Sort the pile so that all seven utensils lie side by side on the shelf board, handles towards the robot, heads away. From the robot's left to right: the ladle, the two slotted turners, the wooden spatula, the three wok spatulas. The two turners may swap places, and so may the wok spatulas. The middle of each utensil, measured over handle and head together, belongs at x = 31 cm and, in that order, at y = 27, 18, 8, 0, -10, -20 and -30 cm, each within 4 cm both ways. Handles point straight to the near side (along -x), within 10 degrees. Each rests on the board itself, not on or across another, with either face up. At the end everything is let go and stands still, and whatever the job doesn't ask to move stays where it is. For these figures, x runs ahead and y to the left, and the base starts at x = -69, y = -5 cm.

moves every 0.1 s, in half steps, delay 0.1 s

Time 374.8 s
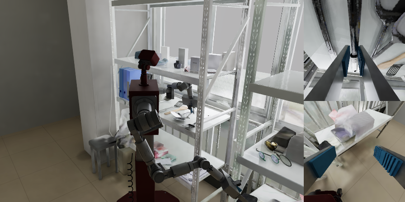C520 R629736507574568500501498400074e510695500 L590694704521593529418500557015e542645732 E550546

hold
L494496535502492499490
L489492570506484498490
L479488603506476498490
L472486616506472498490
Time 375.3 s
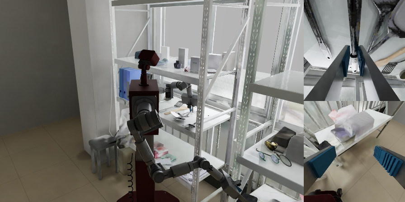C520 R629736507574568500501498400074e509695500 L588692714520592533414500551015e538645736 E550546

L466488621507468499490
L463490618506466501490
L461490615504462499490
L458490612504460499490
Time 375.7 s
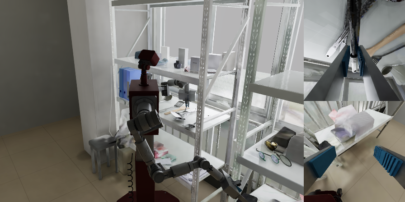C520 R629736507574568500501498400074e509695500 L581690739511591540404499529015e528643746 E550546

L456492606503458500490
L457494600502456499490
L455496591502452499490
L451498584502450499490
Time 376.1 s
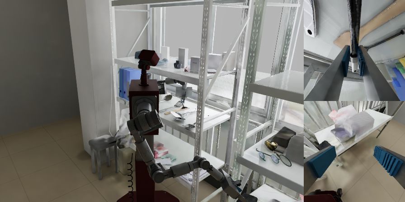C520 R629736507574568500501498400074e509695500 L572689760498590544400499497015e520641752 E550546

L450500572502448499490
L448500566500444500490
L448500551500442500490
L450498540500438500490
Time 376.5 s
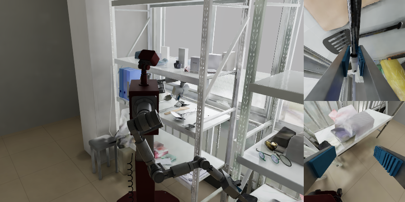C520 R629736507574568500501498400074e509695500 L561689776481590540409499458015e517640754 E550546

L451500525500438500490
L451500515499436498490
L454500506499436498490
L453500499500436500490
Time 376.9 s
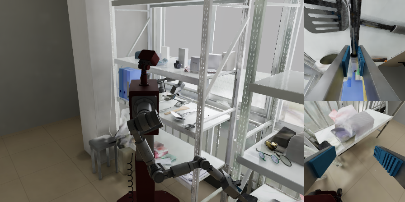C520 R629736507574568500501498400074e509695500 L550688781465590526440500420015e517639754 E550546

L454502493502438499490
L454504490500436497490
L454504490500436497490
L454504490500436497490
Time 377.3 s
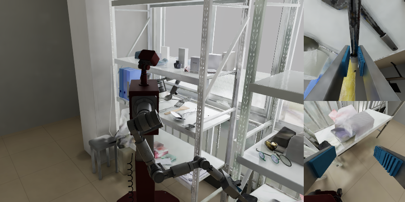C520 R629736507574568500501498400074e509695500 L541689779459591508484502401015e516639755 E550546

L455506492499436496490
L455508492498436497490
L461514495499436496490
L464518500501436494490
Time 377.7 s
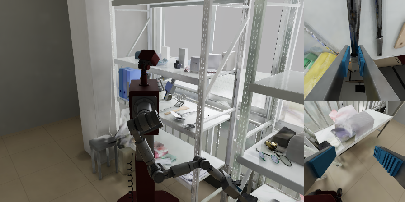C520 R629736507574568500501498400074e509695500 L532690778462592488533501406015e509640757 E550546

L471542505499448496490
L481566508500460497490
L488568504502478499490
L494560502500494500490e478508502
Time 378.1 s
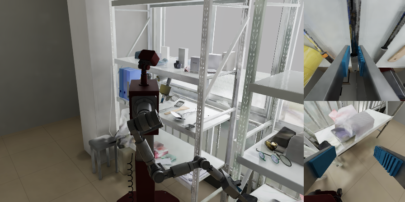C520 R629736507574568500501498400074e510695500 L526700779471593476564500423015e500641759 E550546

L497534500
L497508500
hold
hold
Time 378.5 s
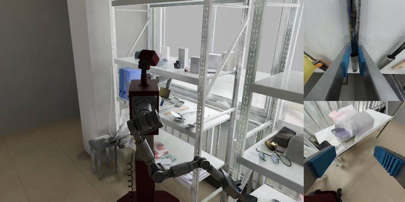C520 R629736507574568500501498400074e510695500 L526706779471593476565500424015e498642759 E550546

hold
L500500500500500500519
L500500500500500500519
L500500500500500500509
hold
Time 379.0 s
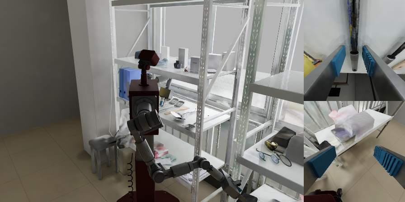C520 R629736507574568500501498400074e510695500 L526706779471593476565500424033e498642759 E550546

hold
hold
L514478489498510494500
L527454476494522489500
L549456462490538485500
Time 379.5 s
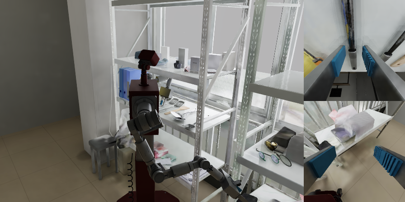C520 R629736507574568500501498400074e510695500 L527703777472593476561498421033e499642759 E550546

L564466452486548483500
L572482449485552481500
L575494449486552478500
L576502451489552476500
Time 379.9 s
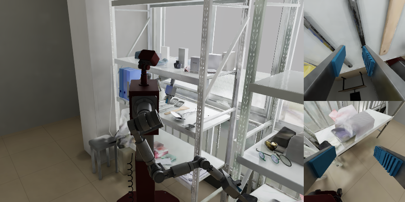C520 R630736507574568500502498400074e510695500 L540697768476594476529483406033e504642758 E550546

L577506453489552473500
L576506454492552471500
L574506458498550468500
L575504459501550466500
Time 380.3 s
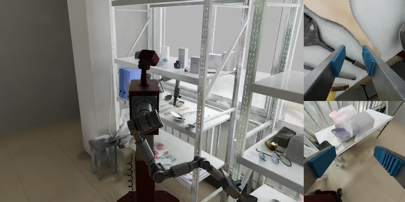C520 R630736507574568500502498400074e510695500 L559698757489597478481476405033e510644756 E550546

L573502461505550464500
L569500461510550464500
L566500461513550465500
L565498460518552468500
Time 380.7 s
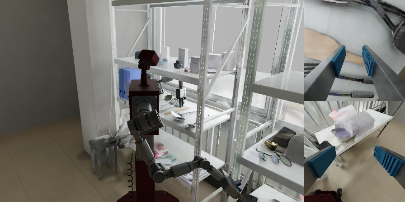C520 R630736507574568500502498400074e510695500 L572698749506598484446489416033e510646755 E550546

L564498458523552472500
L557496453527552476500
L552494449531554481500
L548492445536554487500
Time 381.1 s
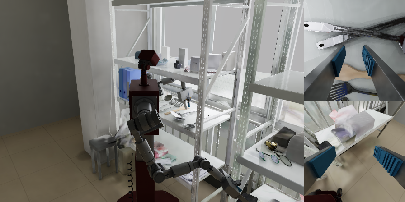C520 R630736507574568500502498400074e510695500 L585696740522598496419516444033e512648753 E550546

L544492443538554493500
L539490439537554499500
L536490436535554503500
L534490433535554509500
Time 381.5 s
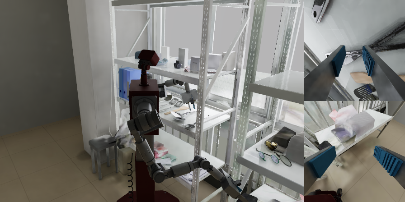C520 R630736507574568500502498400074e510695500 L593695727527596512405529487033e523648747 E550546

L531488433533554510500
L530488428530556512500
L529490427527556515500
L529492427525556516500
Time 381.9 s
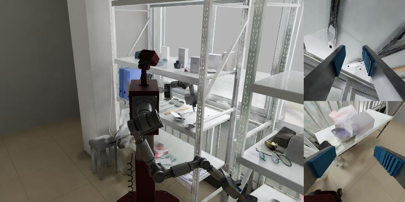C520 R630736507574568500502498400074e510695500 L600693713527593523407519533033e538645737 E550546

L530490428522556516500
L527492441519546511500
L524496456515534506500
L514498479508518504500
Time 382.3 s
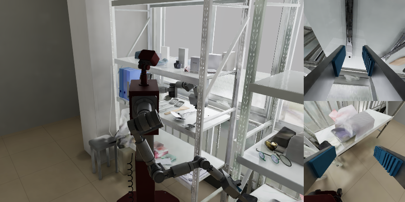C520 R630736507574568500502498400074e510695500 L606691700527592528425502566033e547640726 E550546

L505498494
hold
hold
hold
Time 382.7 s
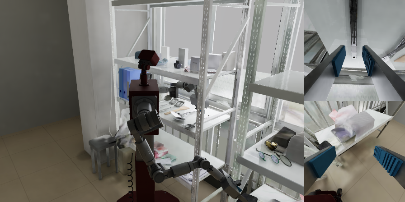C520 R629736507574568500502498400074e510695500 L607691697528592528428500570033e549639724 E550546

L506512505498500501500
L512520509497500502500
L510532510497500502500
L510540510497500502500
L509544508497498502500
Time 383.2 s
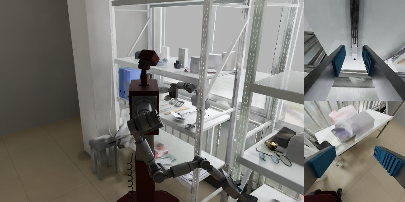C520 R629736507574568500502498400074e510695500 L609695699527593527428501570033e548641724 E550546

L508544507
L504538505498500501500
L502534503
L501524502
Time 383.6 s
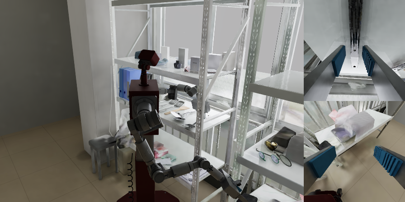C520 R629736507574568500502498400074e510695500 L611704700526593525428501569033e547644725 E550546

L500514500
L500506500
hold
L502500499500500500468
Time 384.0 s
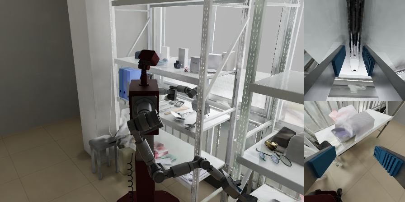C520 R629736507574568500502498400074e510695500 L611706700526593525428501569033e546645725 E550546

L502500499500500500468
L500500500500500500483
L500500500500500500483
L500502500500500500483
L500486500
L500468500
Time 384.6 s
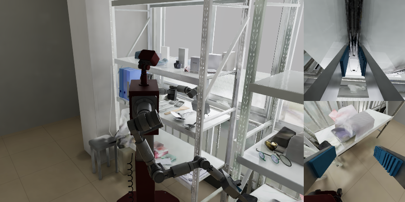C520 R629736507574568500502498400074e510695500 L610706701525593526428500569018e547644725 E550546

L498452501
L502438499
L502442499
L500452500
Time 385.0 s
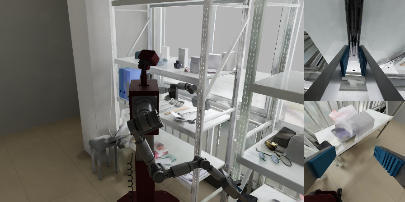C520 R629736507574568500502498400074e510695500 L610696701525593526427500569018e548641725 E550546

L500474500
L500492500
L500500500
hold
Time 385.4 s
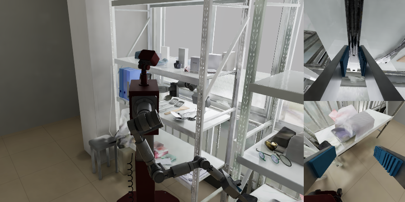C520 R629736507574568500502498400074e510695500 L611691701525593526427501569018e548638725 E550546

hold
L489498529503492500490
L480496559504482499490
L466494583506470498490
L453494593506462498490
L450496592504458499490
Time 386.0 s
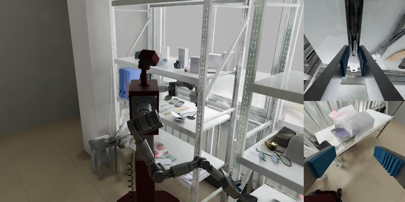C520 R629736507574568500501498400074e510695500 L605690713521592532418499557018e545638730 E550546

L452496588503454500490
L454498581503452500490
L458500576503450500490
L463502567501446502490
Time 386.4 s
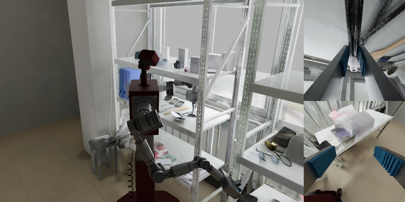C520 R629736507574568500501498400074e510695500 L595689731509591540403498525018e541639736 E550546

L467502559501442502490
L469504547501440502490
L470506539501440502490
L470506523501440502490
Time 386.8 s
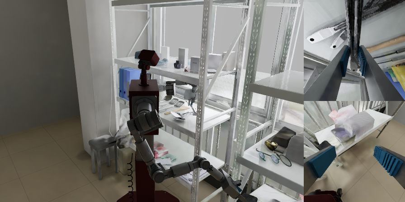C520 R629736507574568500501498400074e510695500 L588690744490591541402497481018e540638736 E550546

L470506513501438502490
L469506499502438503490
L469506489502436503490
L472508477502438503490
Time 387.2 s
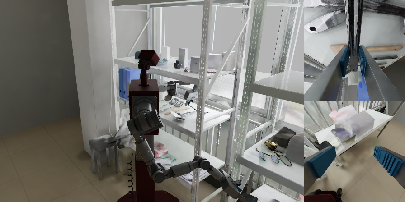C520 R629736507574568500501498400074e510695500 L581692746470590533422497438018e544638732 E550546

L473508468504440502490
L478506456504440502490
L483506450504440505490
L493508439504444505490
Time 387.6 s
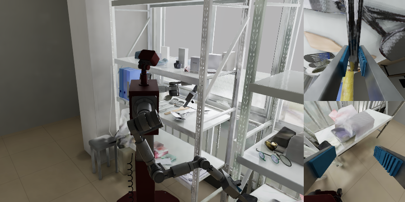C520 R629736507574568500502498400074e510695500 L576693738457588518459498409018e547638727 E550546

L498508433504446502490
L506506424504448499490
L513506419504448499490
L519506414503452500490
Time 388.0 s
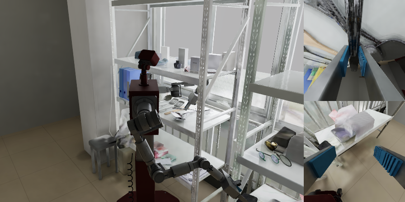C520 R629736507574568500502498400074e510695500 L576695724452588502499502400018e551638720 E550546

L524504410502454499490
L530502405502456496490
L535500405502458493490
L539500404503460490490
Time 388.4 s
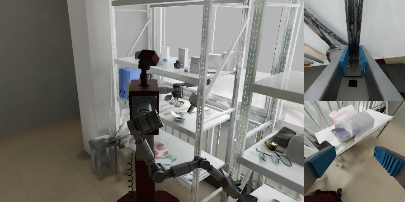C520 R629736507574568500502498400074e510695500 L581695704455589488535504406018e554639714 E550546

L542502401502464486490
L538522415502472486490
L531542430500478487490
L519550460499486493490
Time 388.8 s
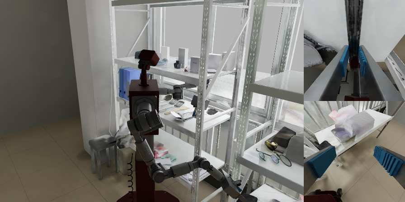C520 R629736507574568500502498400074e510695500 L590698685469593479557501418018e554642711 E550546

L508552484500494497490
L501530494
L500508497
hold
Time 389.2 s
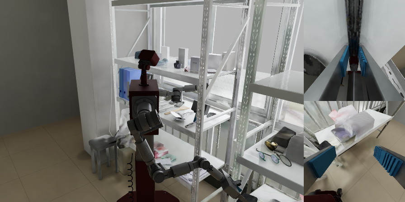C520 R629736507574568500502498400074e510695500 L592706681471593478561500421018e553647710 E550546

hold
hold
L500500500500500500519
L500500500499500498519
L500500500500500500510
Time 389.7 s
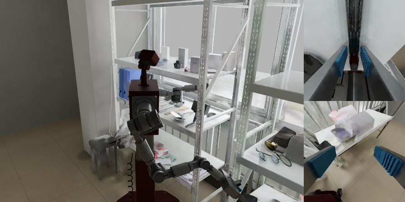C520 R629736507574568500502498400074e510695500 L592706681472593478561499421031e553647710 E550546

hold
hold
hold
L500486500
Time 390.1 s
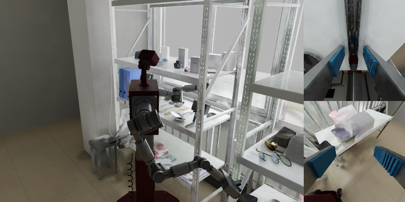C520 R629736507574568500502498400074e510695500 L592705681472593477561499421036e553647710 E550546

L500470500
L483468531500500500482
L463474560499500498482
L440492598500500500475
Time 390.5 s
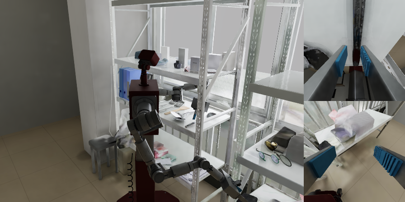C520 R629736507574568500501498400074e510695500 L589699687473594478560499420021e550647717 E550546

L424510623500500500480
L445530592
L468542550
L475530532
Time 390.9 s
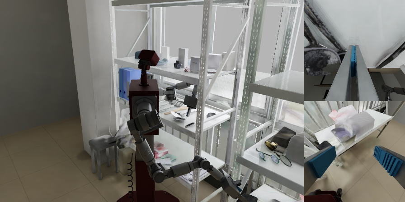C520 R630736507574568500502498400074e510695500 L577703705473593477561499421000e540652731 E550546

L475512532
L476502534
L474500535
L476502531
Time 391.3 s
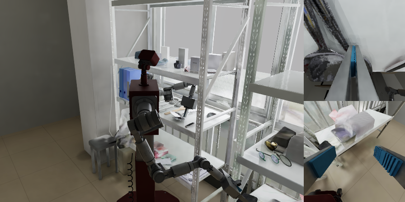C520 R630736507574568500502498400074e510695500 L572706712473594478561499421000e534654735 E550546

L481502525
L490498513
L495494504
L502480496
